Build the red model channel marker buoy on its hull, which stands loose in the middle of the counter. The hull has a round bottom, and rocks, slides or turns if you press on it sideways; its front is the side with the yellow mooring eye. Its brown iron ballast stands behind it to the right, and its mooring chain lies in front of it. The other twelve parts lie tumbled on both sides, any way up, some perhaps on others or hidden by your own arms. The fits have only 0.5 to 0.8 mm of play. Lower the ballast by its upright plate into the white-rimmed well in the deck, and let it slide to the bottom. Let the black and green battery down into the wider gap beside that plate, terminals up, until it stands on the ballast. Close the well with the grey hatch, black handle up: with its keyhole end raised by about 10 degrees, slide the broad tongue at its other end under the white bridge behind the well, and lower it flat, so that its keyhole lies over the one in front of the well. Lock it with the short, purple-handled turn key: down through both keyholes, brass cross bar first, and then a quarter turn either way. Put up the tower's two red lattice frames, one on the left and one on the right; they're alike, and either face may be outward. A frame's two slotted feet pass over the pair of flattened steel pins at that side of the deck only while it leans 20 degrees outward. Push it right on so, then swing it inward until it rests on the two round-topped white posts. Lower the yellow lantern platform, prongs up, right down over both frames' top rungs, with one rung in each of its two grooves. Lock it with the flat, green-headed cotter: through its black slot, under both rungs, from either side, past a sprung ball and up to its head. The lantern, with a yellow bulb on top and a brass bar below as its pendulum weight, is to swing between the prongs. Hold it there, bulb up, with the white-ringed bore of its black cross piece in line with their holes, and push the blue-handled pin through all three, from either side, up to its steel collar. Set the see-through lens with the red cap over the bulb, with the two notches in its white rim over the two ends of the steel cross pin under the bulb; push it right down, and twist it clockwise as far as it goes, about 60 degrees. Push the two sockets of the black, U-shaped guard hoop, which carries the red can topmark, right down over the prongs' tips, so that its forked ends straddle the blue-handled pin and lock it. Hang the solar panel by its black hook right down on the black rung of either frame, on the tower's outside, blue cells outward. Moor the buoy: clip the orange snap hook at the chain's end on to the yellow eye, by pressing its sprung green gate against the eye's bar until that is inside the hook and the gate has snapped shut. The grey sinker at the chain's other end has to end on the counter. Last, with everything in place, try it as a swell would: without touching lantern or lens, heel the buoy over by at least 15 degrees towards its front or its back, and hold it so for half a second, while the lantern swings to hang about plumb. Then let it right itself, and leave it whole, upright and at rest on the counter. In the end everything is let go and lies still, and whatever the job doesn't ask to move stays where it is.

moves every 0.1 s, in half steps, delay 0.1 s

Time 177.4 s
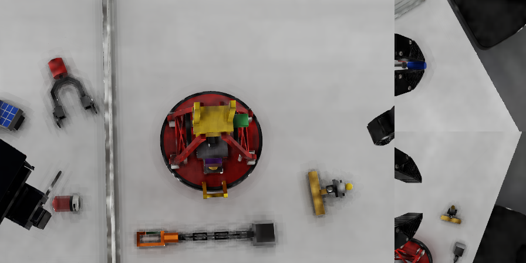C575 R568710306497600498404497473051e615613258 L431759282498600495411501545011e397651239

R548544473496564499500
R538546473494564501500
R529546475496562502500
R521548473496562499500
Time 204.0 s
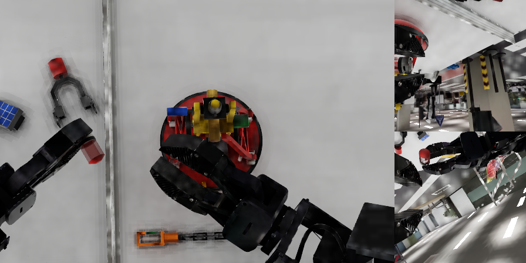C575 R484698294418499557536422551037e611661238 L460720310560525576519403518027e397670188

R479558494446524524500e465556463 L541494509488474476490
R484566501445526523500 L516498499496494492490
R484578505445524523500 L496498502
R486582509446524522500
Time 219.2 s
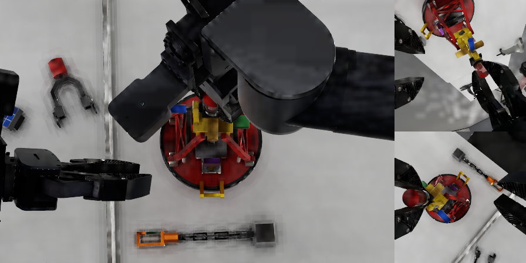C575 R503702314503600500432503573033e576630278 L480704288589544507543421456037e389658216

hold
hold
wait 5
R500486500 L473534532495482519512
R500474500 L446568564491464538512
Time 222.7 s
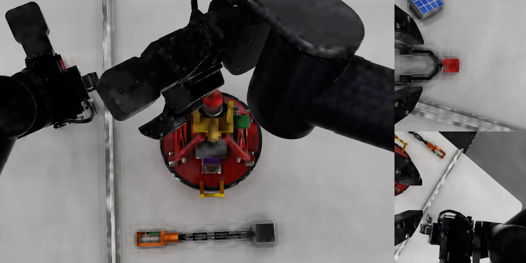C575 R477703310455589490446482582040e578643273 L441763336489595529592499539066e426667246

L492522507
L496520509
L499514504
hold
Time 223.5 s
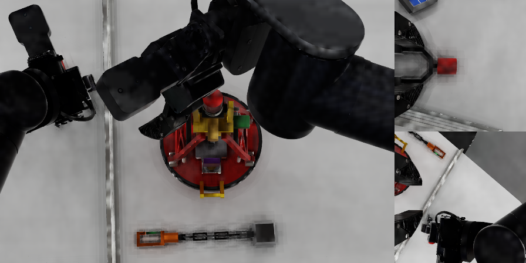C575 R477703310455589490446482582040e578643273 L440768337488595528592499540054e431664250

L502500501500500500460
L502500501500500500460
L502488501
L500478500
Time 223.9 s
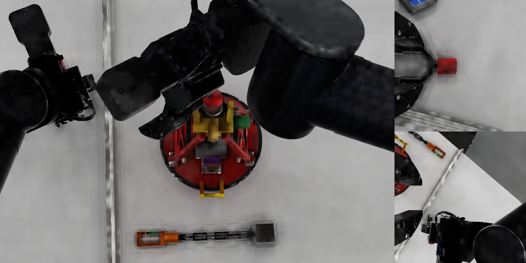C575 R477703310455589490446482582040e578643273 L440767338488595528592500539054e430665250

L498456499
L500438497
L502458504
L503488502
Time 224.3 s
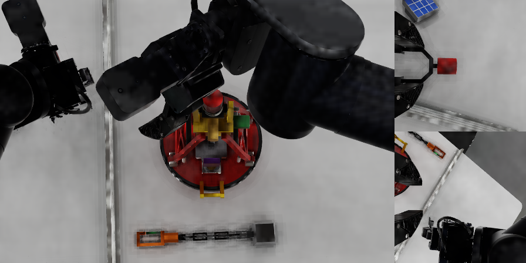C575 R477703310455589490446482582040e578643273 L440757338488595529592499540054e424665247

L500502497
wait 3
L472472494513522500490
L446440489528544499490
L444432475536552499490
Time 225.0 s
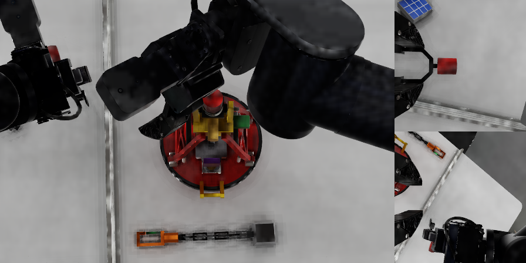C575 R477703310455589490446482582040e578643273 L434751337494592539597496525054e414664240

L479436464535556497490
L505440454534556498490
L512442448534554498490
L536450442532554497490
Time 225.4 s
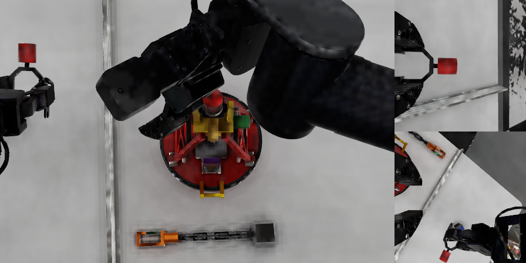C575 R477703310455589490446482582040e578643273 L431737331516578560598492484054e392658221

L541456436534554498490
L559462432532554497490
L564470428531552499490
L579474432532554497490
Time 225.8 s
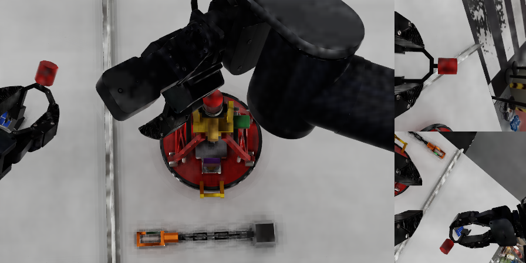C575 R477703310455589490446482582040e578643273 L442728319542561567585501447054e382651208

L584480433532554497490
L596488440531552496490
L602496445531550496490
L564500468518528496490
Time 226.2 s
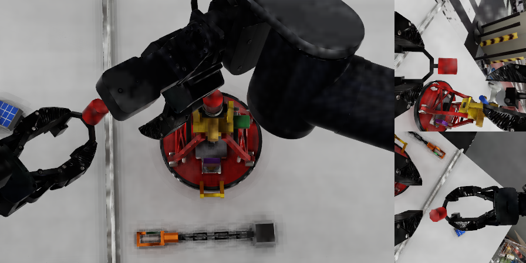C575 R477703310455589490446482582040e578643273 L462723307569543558557517420054e381651204

L516506489503506500490
hold
Le503506492
Le503506492
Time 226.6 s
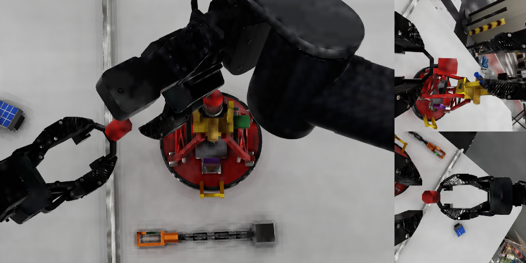C575 R477703310455589490446482582040e578643273 L463724306570543557555518419054e383654204

hold
hold
hold
hold
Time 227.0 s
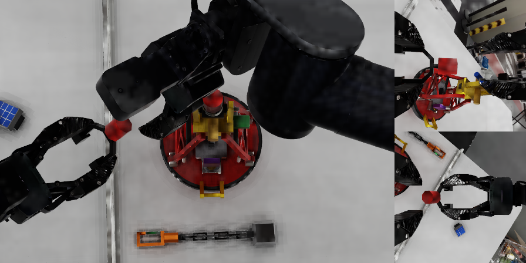C575 R477703310455589490446482582040e578643273 L463724306570543557555518419054e383654204

hold
hold
hold
R485518494
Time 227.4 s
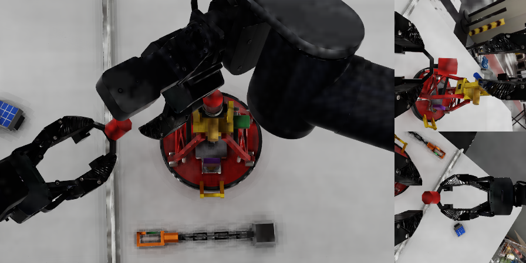C575 R477703310455589490446482582040e577644273 L464724306570543557555518419054e383654204

R473532489500500503500
R466538485
R479526491
R484520495
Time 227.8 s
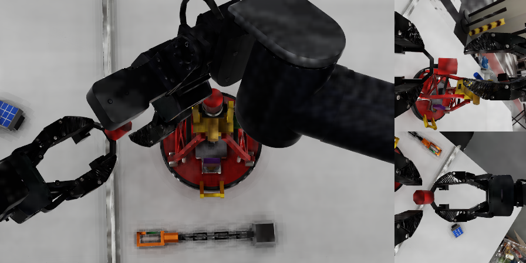C575 R472709308454588489446482582040e575646272 L464724306570543557555518419054e383654204

R487520498
R486522495
R488518496
R490514497
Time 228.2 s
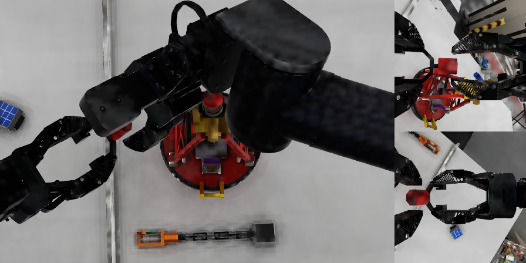C575 R470713308454588490446482582040e573648272 L464724306570543557555518419054e383654204

R491512498
R491512498
R490514497
R491510498
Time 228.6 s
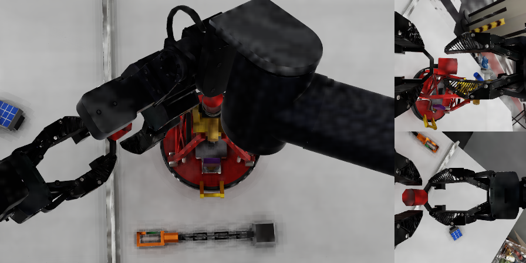C575 R469715308454588490446482582040e571649272 L464724306570543557555518419054e383654204

R494504498
hold
R496500499502498501460
R496500499502498501460
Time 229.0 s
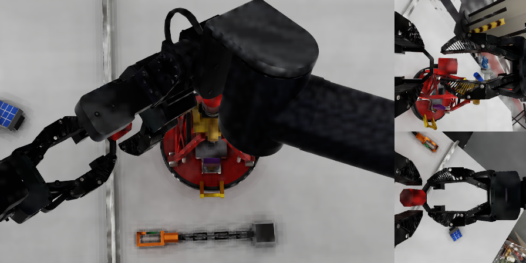C575 R468716308454588489446482582029e571649272 L464724306570543557555518419054e383654203

R497502500501500498471
R499500502501500498476
R499500502500500500475
R499500502500500500475
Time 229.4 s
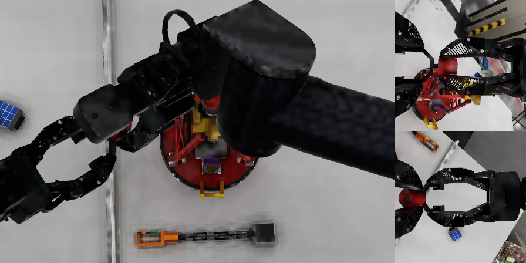C575 R468716308454588490446482582026e570649272 L463724306570543557555518419054e383654203

hold
hold
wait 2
L501498498501500498514
L500498500501500498512
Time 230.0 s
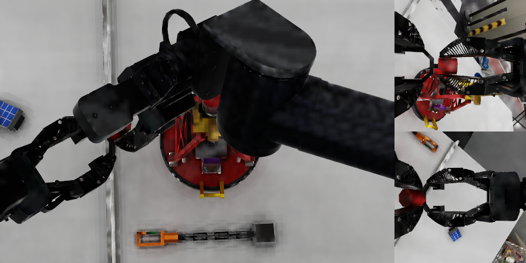C575 R468716308454588489446482582026e570649272 L463724306570543557556518419054e383654203

L502498501500500500510
L494508501
L496502502
L496502502
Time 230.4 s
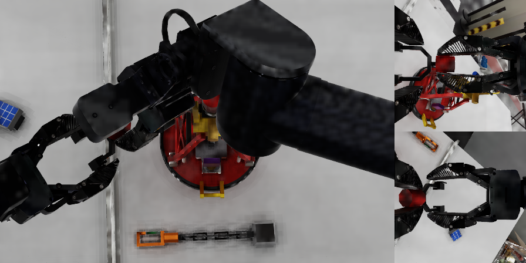C575 R468716308454588490446482582026e570649272 L464724306570542557555518419064e383654203

L496502502
L497502500
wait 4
L490494493
L481490485
L468482473
L459474464
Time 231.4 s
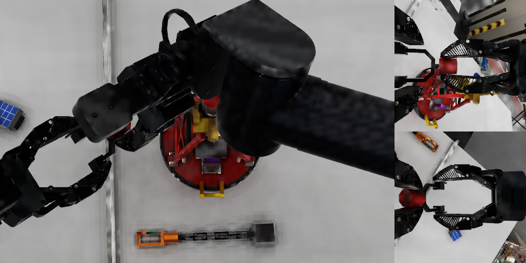C575 R468716308454588490446482582026e570648272 L460722303570542557556518419064e381651202

R505454524506488495490 L474484475
R508408549514478488490 L494496491
R515376566521474486490 L505500496
R525378559521474486490
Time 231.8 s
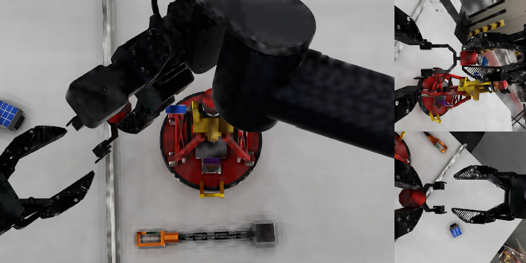C575 R470702314462592490434481573026e568639276 L456720300570543557556518419064e378646200

R538382552522472484490
R545384547521472483490
R557386541522470481490
R568386536523468483490
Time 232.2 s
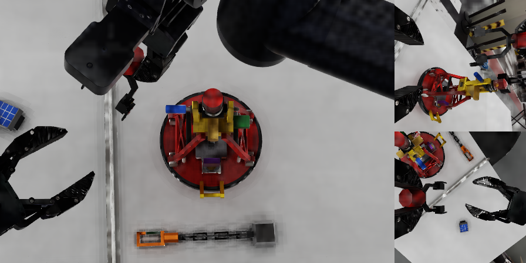C575 R479679322476597497417481553026e569624280 L456720300570543557556518419064e378646200

R580400520527464481490
R588412509530460477490
R585460481531454473490
R575502464531454473490
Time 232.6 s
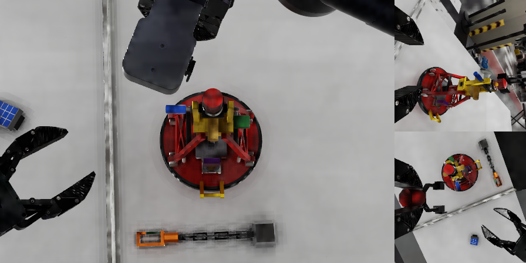C575 R495662324490599513404487524026e577613279 L456720300570543557555518419064e378646200

R550560440527458475490e555486484
R531592433521464479490e540500487
R518568453510480487490
R509526479501494496490
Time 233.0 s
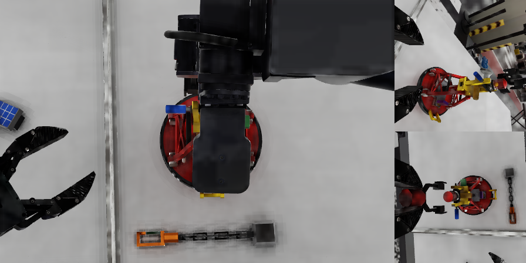C575 R502675313500596526400500498026e585611277 L456720300570543557555518419064e378646200

hold
hold
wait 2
R496502502500502497490
R492504504499504494490
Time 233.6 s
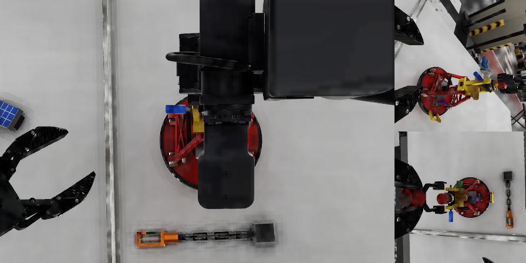C575 R503676313501596527400501499026e585612277 L456720300570543557555518419064e378646200

R490504503499504494490
R494508501
R497512500e497482500
R498512499e498480499
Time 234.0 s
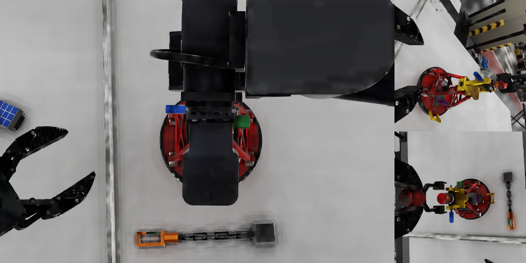C575 R501677314503596526400503501026e583611278 L456720300570543557555518419064e378646200

R502510501
R500512497
R497510498
R497512498
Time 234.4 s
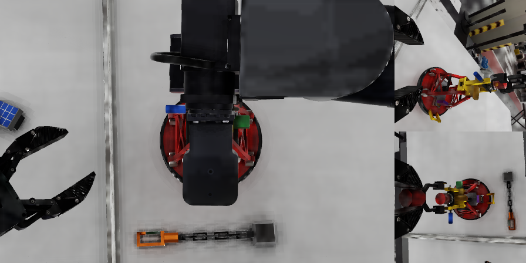C575 R502679314504596527400504501026e583609278 L456720300570543557555518419064e378646200

R498516499
R500512497e500492500
R500512497e500492500
R498512499
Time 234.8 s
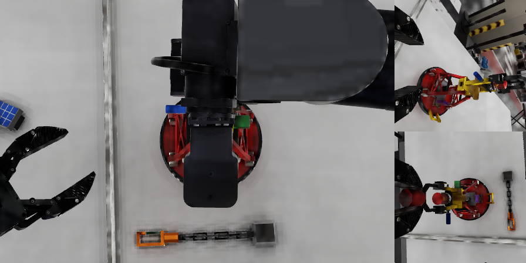C575 R502681314504596526400503501026e582610278 L456720300570543557555518419064e378646200

R497512498
R497510498
R497510498
R497512498
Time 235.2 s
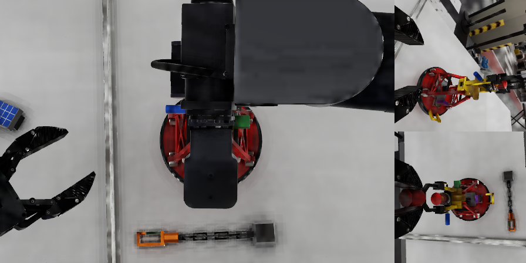C575 R502683314504596527400503501026e582610278 L457720300570543557555518419064e378646200

R498512499
R498510499
R498510499
R498514499
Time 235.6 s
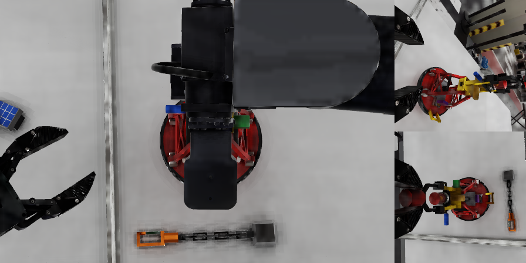C575 R502684314503596527400503501026e582610278 L457720300570543557555518419064e378646200

R500518497
R501518498
R500516500
R500510500
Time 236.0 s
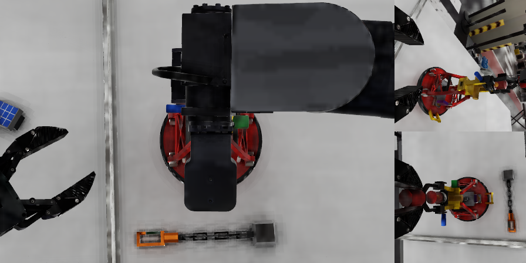C575 R502687314503596526400503501026e582611278 L457720300570543557555518419064e378646200

R498506499
R500504500
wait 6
R500502500500500500514
R500502500500500500508
R501502498500500500506
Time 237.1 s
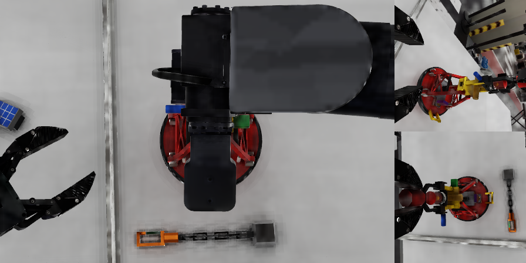C575 R502688314504596526400504501032e582612278 L457720300570543557555518419064e378646200

hold
hold
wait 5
R498482496 L474486518496514522500
R499466492 L449470534492526544500
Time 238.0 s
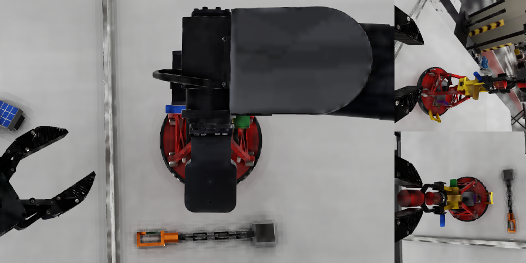C575 R502687314503596526400503501033e582611278 L456721299570549552550518415064e378645201

R498442486 L427456560496528552500
R497428480 L428470558494530551500
R534430491500506520500 L426488562494530551500
R574438501501512538500 L423498565494528551500
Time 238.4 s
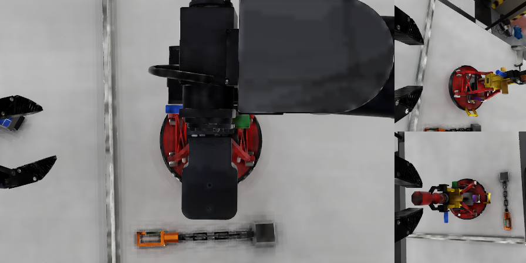C575 R503675310498596526400497502033e590609273 L440717309556576533520527406064e378641210

R595484517501518546500 L427514560493528550500
R581526519500518550500 L428524556493528550500
R569574525497518548500 L434538550493528550500
R554596531499518544500 L437548547493528550500
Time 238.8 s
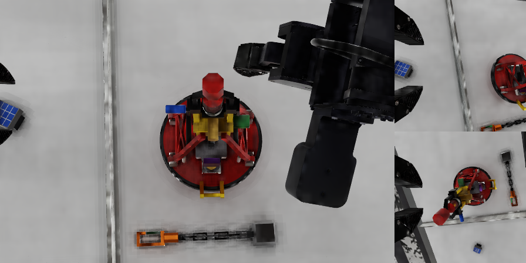C575 R519676317467589530409461514033e614614259 L425723319529594519489523403064e385645225

R537614528495516539500 L445564539490528550500
R525620527495516536500 L449572531488528552500
R506624525496514535500e503564482 L463588519488528552500
R499626522495514534500e492570494 L472600514488528552500
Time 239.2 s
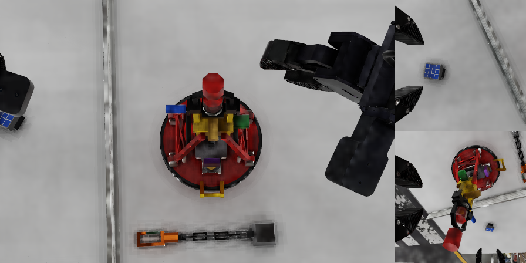C575 R523697324445576535426436522033e620625251 L416738326495599510462508408064e395649239

R477622517495514534500 L486564502493516530500
R465618516496514532500 L493518500498504509500e515512506
R478576503497506518500 L485496504
R499536494 L494500498
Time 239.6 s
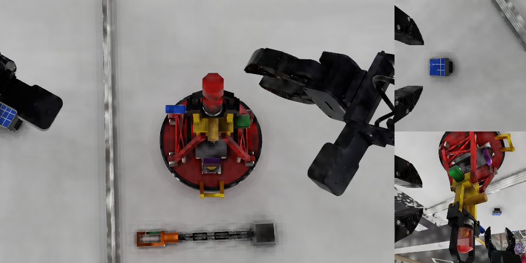C575 R518717328433564539443423529033e617636252 L414745327483598508454500411064e403651244

hold
R497502498
R497502498
hold
hold
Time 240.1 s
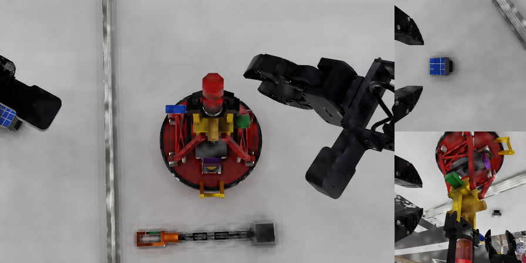C575 R518717328433564539443423529033e616637252 L414746327483598508454499411064e403652244

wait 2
L501530498
L504560498
L509562492
L502560494
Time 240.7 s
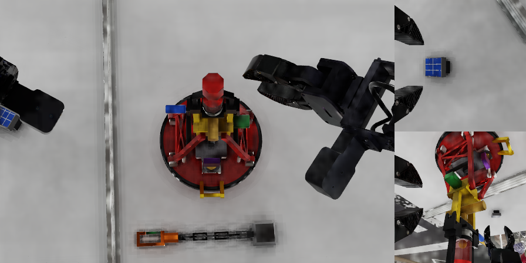C575 R518717328433564539443423529033e616637252 L414754326483598508455499411064e407654246

L494562501
L497544498
L494528498
L498524503
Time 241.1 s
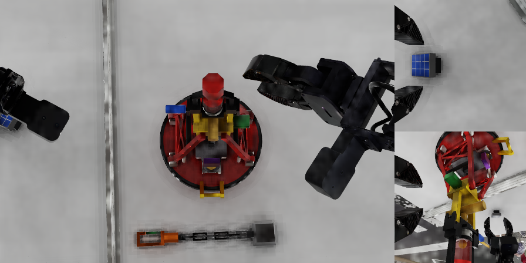C575 R518717328433564539443423529033e616637252 L413762327483598508455499411064e412657248

L500516500
hold
L503500502501500498460
L503500502501500498460
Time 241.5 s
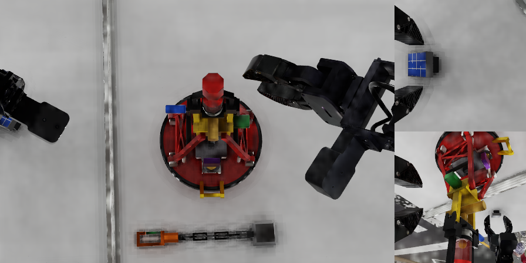C575 R518717328433564539443423529033e616637252 L413764327483598508455499411056e414657249

L502500501501500498460
L500500500500500500462
L503500500500500500462
L503500500500500500462
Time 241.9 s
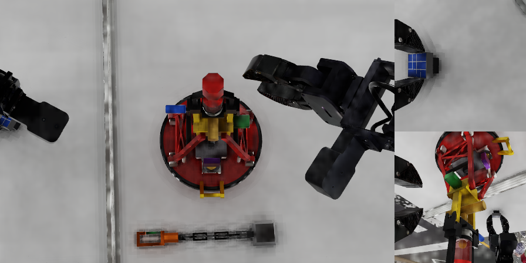C575 R518717328433564539443423529033e616637252 L413764327483598508455500411039e414657248

L503490500
L500480500
L499454502
L500434503
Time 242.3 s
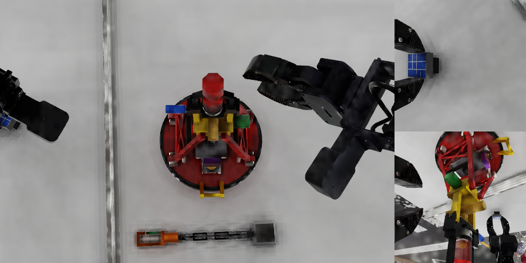C575 R518717328433564539443423529033e616637252 L413760326483598507455499411039e411656247

L502454507
L507482508
hold
hold
